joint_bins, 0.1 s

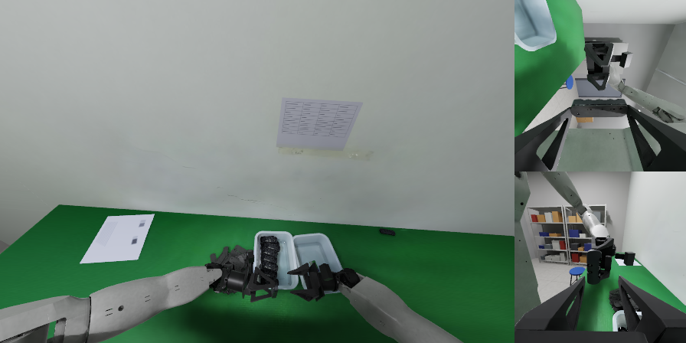R joints -2 -44 41 91 -44 29 65, 364 -72 306, -7 99 13, 100 7 1, 54. L joints 36 50 -87 -94 110 37 41, 345 4 301, -19 -98 -1, 1 -2 100, 85. Torso joints -63. Base. Camera 155 60 985, 76 -1 -65, 0 -100 2

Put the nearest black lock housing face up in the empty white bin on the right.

128 128 128 128 128 128 128 155 128 128 129 128 128 128 128 220 128 128 128 128
